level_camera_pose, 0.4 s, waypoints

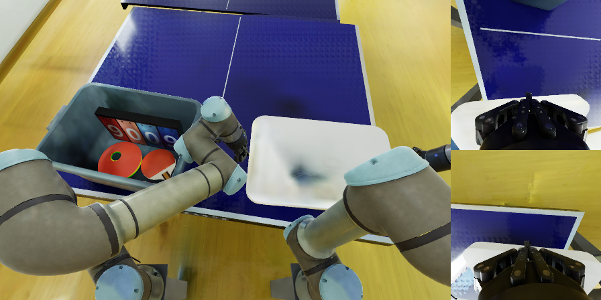R 618 804 376, -34 93 17, -13 13 -98, 1. L 71 807 449, 34 94 8, 12 -13 98, 0. Camera 979, -1 87 50, 100 1 0
R655701344466593517487513402001 L518702362534594508512487598000

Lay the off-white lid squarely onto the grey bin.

R650695345464592516488513402000 L514695363535593508511487599000
